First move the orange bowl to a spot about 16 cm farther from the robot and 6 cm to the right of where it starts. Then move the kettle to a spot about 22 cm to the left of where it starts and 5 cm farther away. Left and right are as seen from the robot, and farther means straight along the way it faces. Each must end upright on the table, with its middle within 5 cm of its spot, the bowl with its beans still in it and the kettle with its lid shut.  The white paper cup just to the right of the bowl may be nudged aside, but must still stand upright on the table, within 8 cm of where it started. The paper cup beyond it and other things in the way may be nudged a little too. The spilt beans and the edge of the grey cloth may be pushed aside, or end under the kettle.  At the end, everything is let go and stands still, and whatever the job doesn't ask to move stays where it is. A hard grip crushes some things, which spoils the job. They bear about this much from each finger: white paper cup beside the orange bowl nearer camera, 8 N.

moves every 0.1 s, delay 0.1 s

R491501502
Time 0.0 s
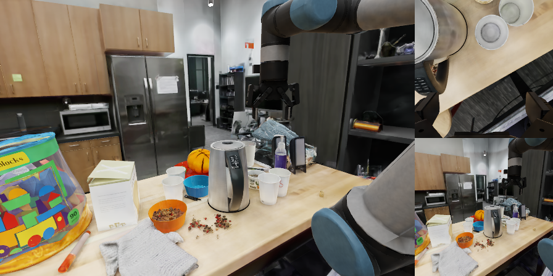C515 R547530400499600500600501498085

R481501503
R463503507500499500500
R452504509
R439505511500497500500
R434505512
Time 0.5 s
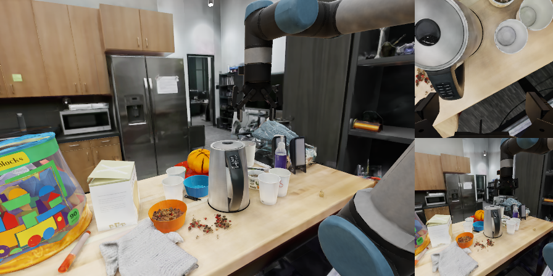C515 R533531403499600500600501499085

R431505512500497499500
R431506512
R431506512499497499500
R431506512
R431506513500497500500
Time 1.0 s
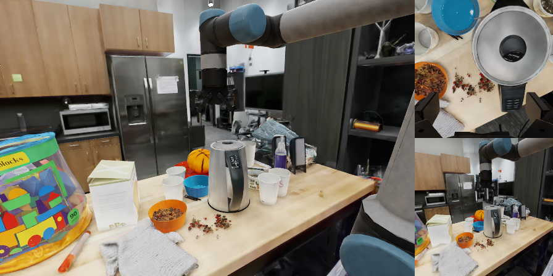C515 R502533409500600500600500503085

R431507512
R437506511500498500500
R443505509
R459504507499498499500
R471504504
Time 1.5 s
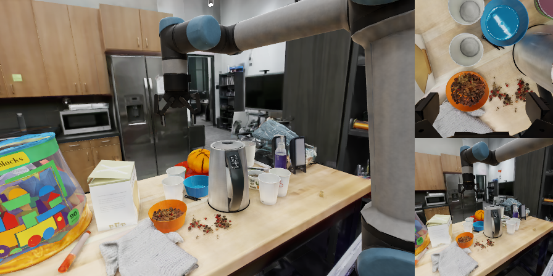C515 R474535415499600500600501506085

R487504501
R495503499
R500502499
R500502499
R500502499
R500502499
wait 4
R503507498500495501460
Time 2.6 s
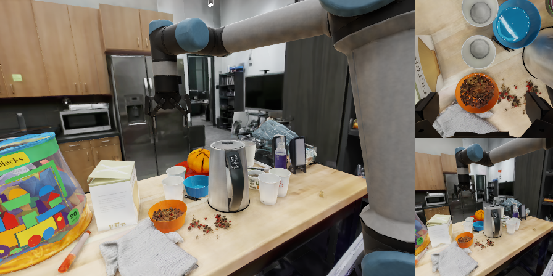C515 R469535416500600500600500507085

R506513496499491502460
R512525492498481505460
R516532491497476507465
R519542488496468509480
R520546488496466509491
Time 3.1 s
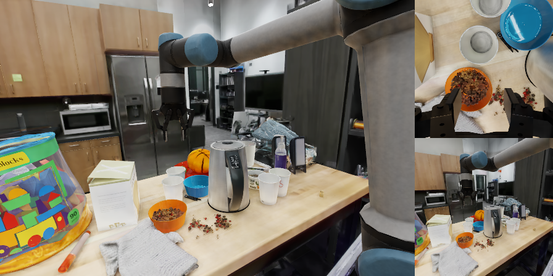C515 R473546412495600496595506531039

R517553486496466509500
R513558487497469509500
R505555488497477507500
R500551491498484505500
R497536495499491503500
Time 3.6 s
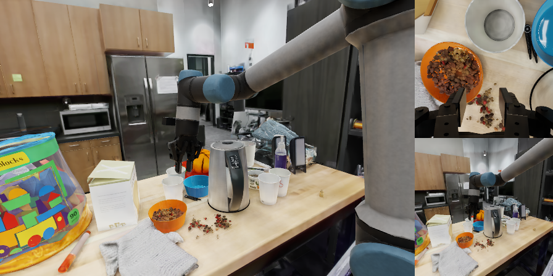C515 R478571406487598485570519569034

R497527497500494502500
R498511499
R499505499
hold
hold
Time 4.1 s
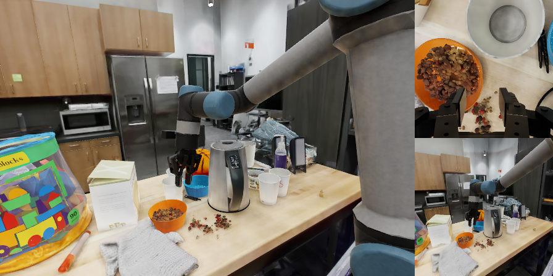C515 R477580405486598484564521574034

R499508499
R497517498
R496529495
R494534494
R495532494
R496526496
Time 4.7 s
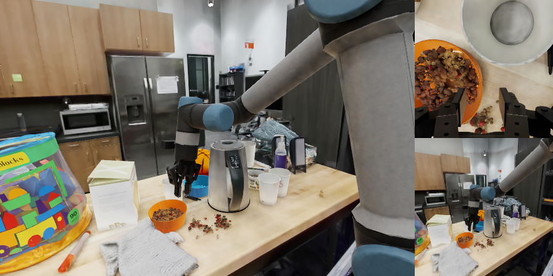C515 R476590403486598484564521574034

R497520496
R497518496
R498511498
R500505499
hold
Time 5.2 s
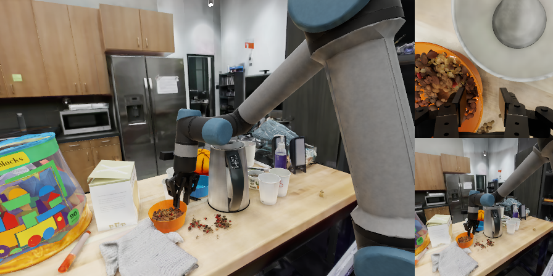C515 R475597402486598484564521574034

hold
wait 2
R500500500500501500466
R500500500500501500466
R500500500500500500467
R500500500500500500482
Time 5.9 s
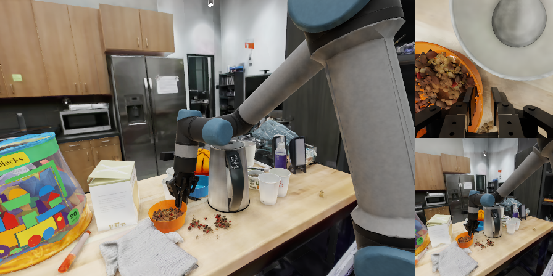C515 R475598402486598484564521573011

hold
hold
R500493500
R500485500
R500473501
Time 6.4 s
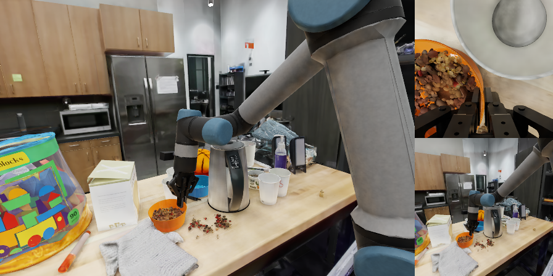C515 R475597401486598484565521573004

R499465501
R499456502
R499452502
R497454506
R495459510
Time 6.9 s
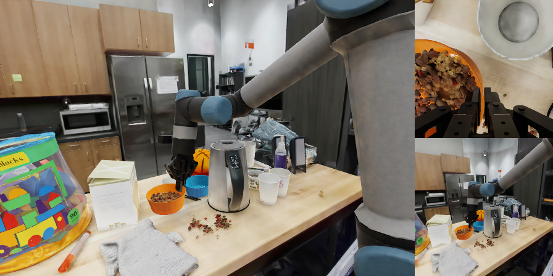C515 R475583401487598483565521573004

R494470511
R495478510
R497488506
R499493504
R500497502
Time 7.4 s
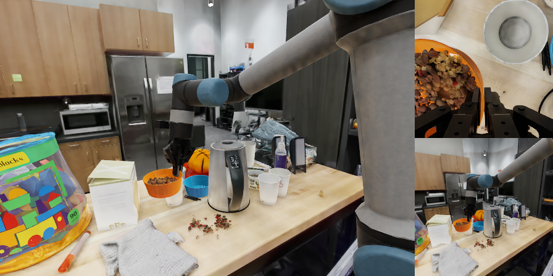C515 R473571405486598484565521573004

R500497502
R500498501
hold
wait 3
R496499507500496501496
R493499514500493501496
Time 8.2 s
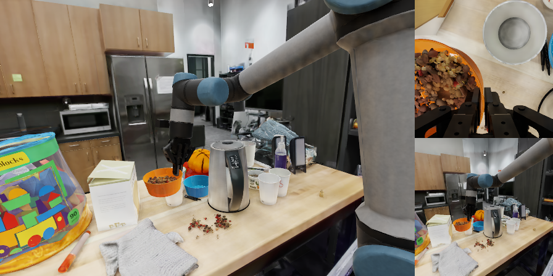C515 R473570405486598484564521574004

R486500527500488500496
R482501534499485499496
R476502544499480499496
R475502549499478500496
R473503553500476500496
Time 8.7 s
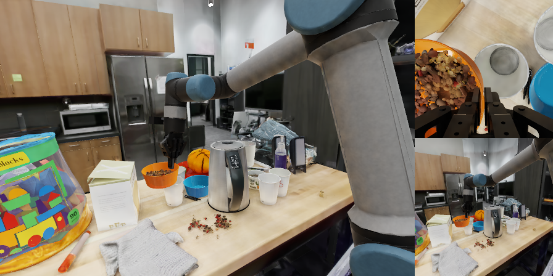C515 R466569419490598481546522586004

R472503553500476500496
R469503552500476500496
R468504551499476499496
R464505548499476499496
R461506545500476499496
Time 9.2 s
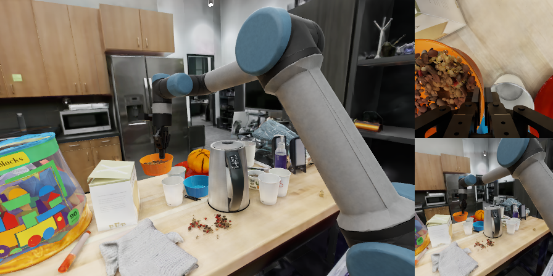C515 R452568443497598479511521597004

R462510537500478500496
R464513530500480500496
R474526517499486500496
R481537509499490499496
R490548499499494499496
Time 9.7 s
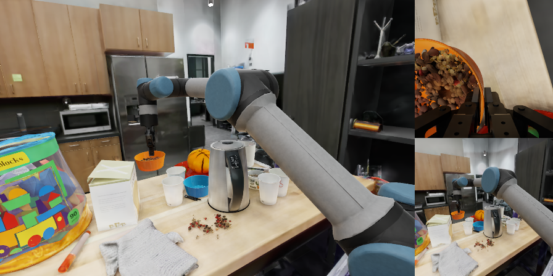C515 R438573458503598479482521596004

R493550496500495499496
R496546494500497500496
R497539495
R499532494
R502530492
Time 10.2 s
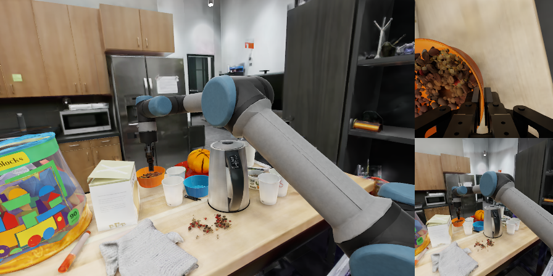C515 R436590458504598480477520595004

R506521488
R509512485
R512503483
R512502483
R511500482
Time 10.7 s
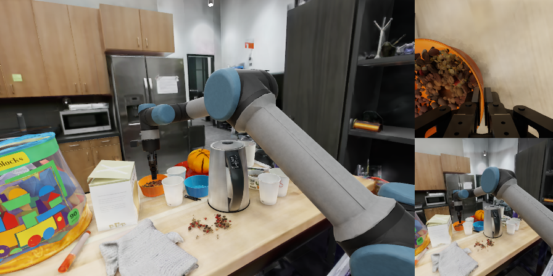C515 R440596453505598479477521595004

R509501482
R506503485
R503505489
R501504493
R499502495
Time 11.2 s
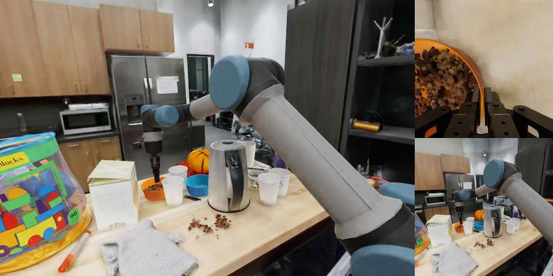C515 R444597448505598479477521595004

R498501496
R498501497
R498501497
R498501497
R499501497
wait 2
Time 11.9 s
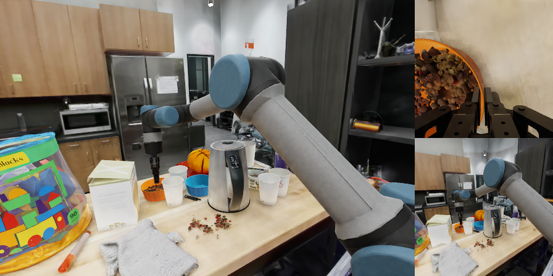C515 R444598447505598479477521595004

hold
hold
R500500500500499500530
R500500500500499500530
R500500500500500500530
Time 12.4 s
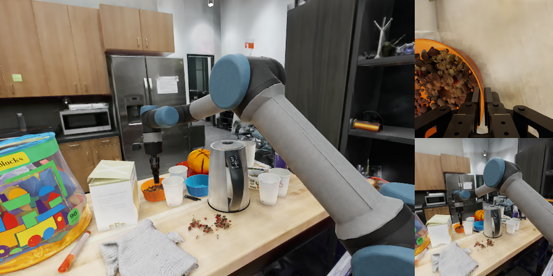C515 R444598447505598479477521595010

R500500500500500500518
R500489503500500500506
R499479505
R501460506500502500500
R504449506501504501500
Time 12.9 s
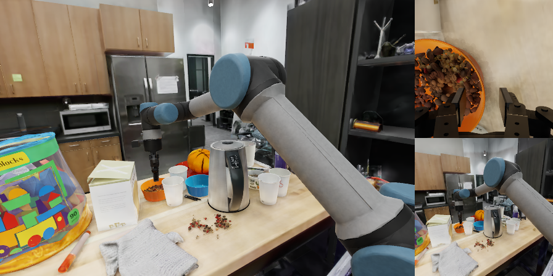C515 R443593447505598479477521595034

R518444495505512504500
R529448483508518507500
R543452470511526510500
R546454466512528511500
R550456463512530511500
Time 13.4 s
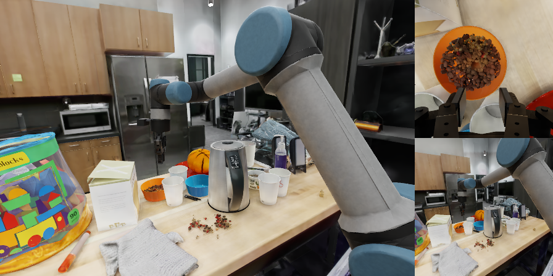C515 R454571440492599489499511599034

R549456463512530511500
R551458462512531511500
R552459462513531511500
R554465460513532512500
R555469459514532512500
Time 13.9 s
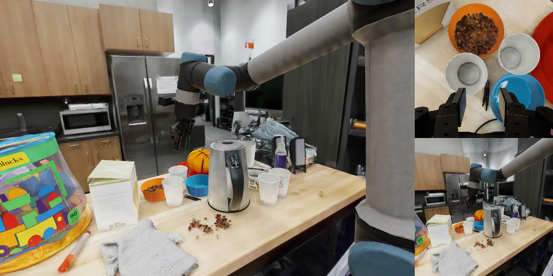C515 R476553422476596516544496590034

R557477456514534513500
R557482456514534512500
R559491454514535513500
R559495453515535513500
R556502456514533512500
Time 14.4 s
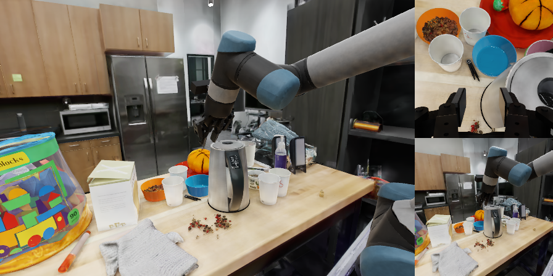C515 R502544402476583550585492553034

R551504460513530511500
R538505471509522508500
R527504479506516506500
R512502491503507503500
R505502496501503501500
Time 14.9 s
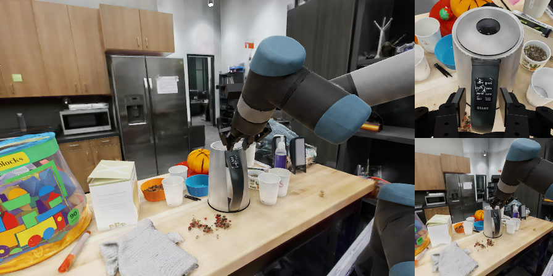C515 R520545387488571569599500517034

hold
hold
hold
hold
R499507506500501500530
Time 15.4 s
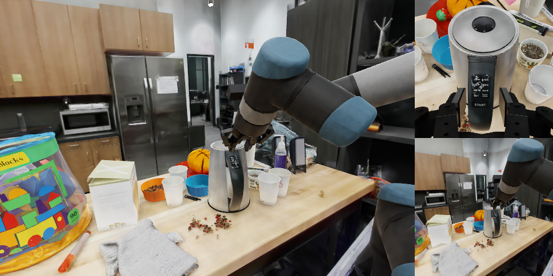C515 R521545387489571570599501516034

R498513513500501500530
R496523522500502500529
R495529527500502499516
R495530527
R496527525500502499500
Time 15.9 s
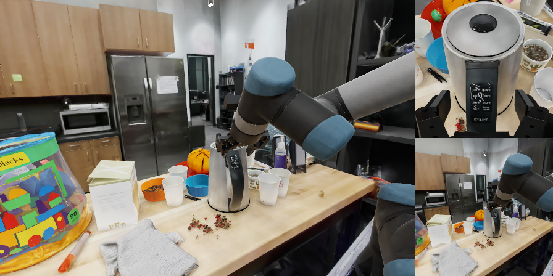C515 R519553394490571570599500514064

R497520519
R498517515
R499513512
R499513511
R500509507
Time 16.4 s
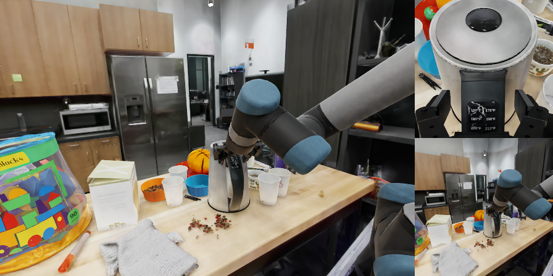C515 R518561402491571570599500512064

R501505503
R501501501
hold
hold
R501501501500500500460
R501501500500500500460
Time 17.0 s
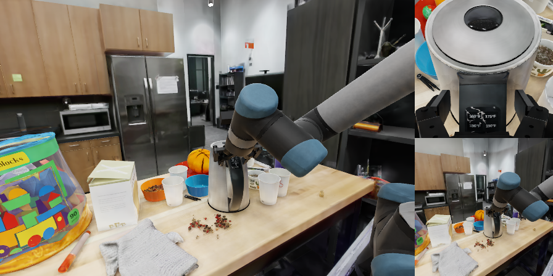C515 R518562403491571570599500512063

R500501500500500500460
R500501500500501500460
R500501500500500500464
R500500500500500500464
R500501500499500500464
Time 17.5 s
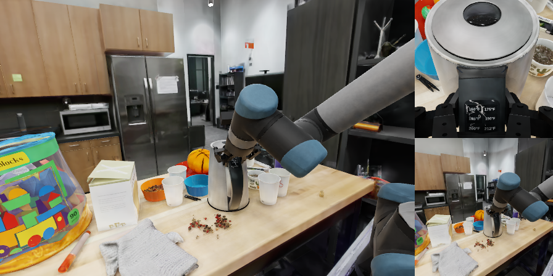C515 R518562403492571570599500512036

hold
R501495499
R501490499
R505482497
R507477496
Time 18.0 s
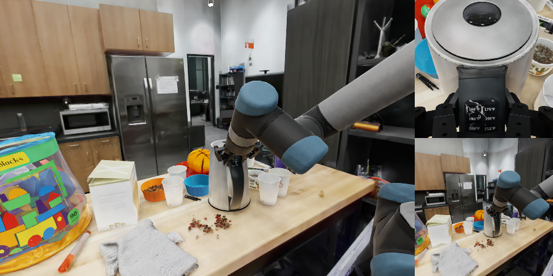C515 R518561403492572569599499512036

R506470495
R502468496
R498472497
R497477498
R496485500
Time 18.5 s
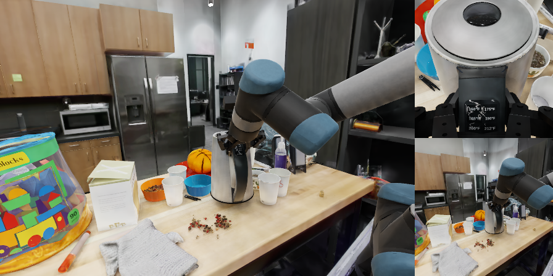C515 R520552400493572569599499512036

R498489501
R498493502
R499493501
R499493501
R499493501
R499495501
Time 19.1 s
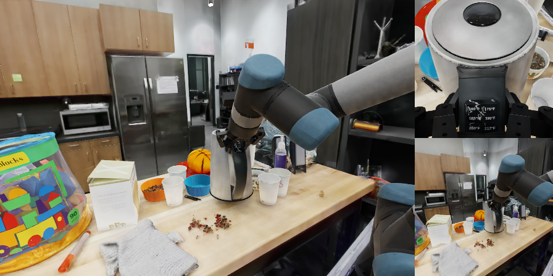C515 R520550400492572569599500512036

R499497501
R499498501
hold
hold
hold
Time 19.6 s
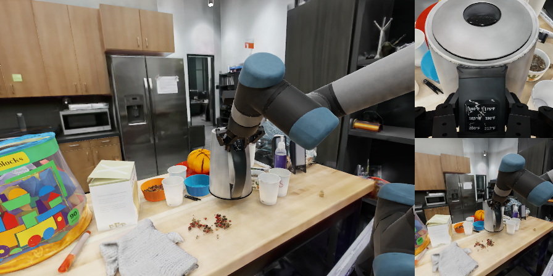C515 R519549400492571570599500512036

hold
R496499493501497500490
R492499486500494500490
R484499474500489500490
R479501467500487500490
R467501461500482500490
R459502459500480500490
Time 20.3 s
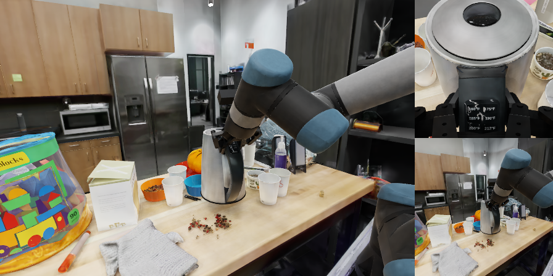C515 R513548391482570569597500525036

R452503467499480499490
R450503474500482499490
R448503487500485500490
R447504492500486500490
R452507499499489500490
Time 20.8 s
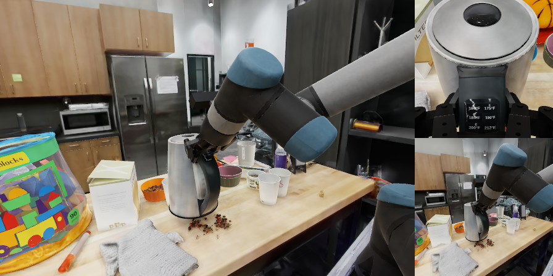C515 R494548380465570562587500549036

R457510500499491499490
R471520501500494500490
R482527500500496500490
R494528500
R498523499
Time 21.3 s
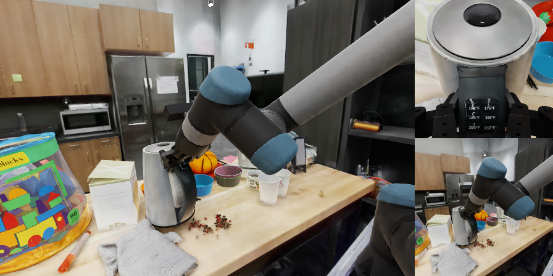C515 R477555380458570557580500560036

R501518499
R501515499
R501510499
R501507499
R502504499
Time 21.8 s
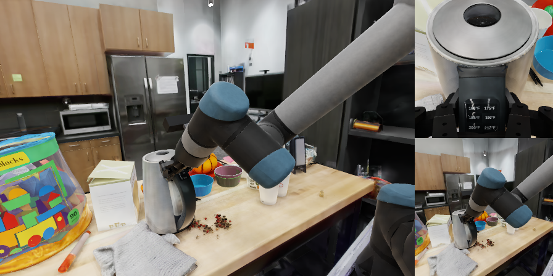C515 R476561380457570557580500560036

R502504499
R502504499
R501504499
R501503499
R501503500
R501503500
R501502500
R501502499
R501502499
R501502500
R501502500
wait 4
R500502500500500499528
R500502500500500499528
R501501500500500500528
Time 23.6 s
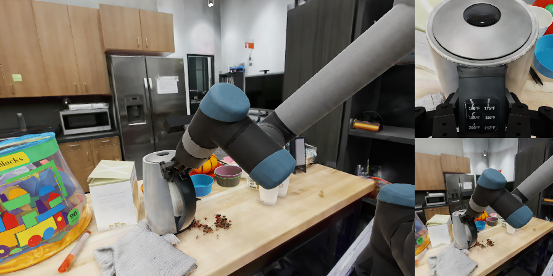C515 R476561380457571557580500560039

R501501500500500500521
R504493494500500500509
R508485489
R513474482
R515468480
